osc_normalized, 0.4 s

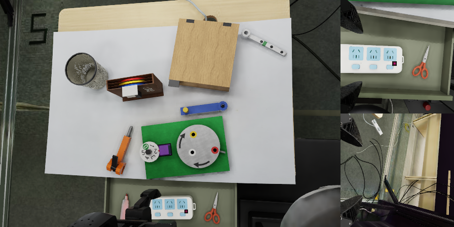R 486 -335 195, 79 22 -57, 27 -96 0, 92. L -70 385 -12, 2 -26 -97, -100 -9 0, 90. Camera 147 216 865, 10 17 -98, 3 -99 -17

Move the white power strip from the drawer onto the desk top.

[0.000, 0.000, 0.000, 0.000, 0.000, 0.000, -1.00, -0.013, -0.006, -0.067, 0.000, 0.004, 0.001, -0.95]
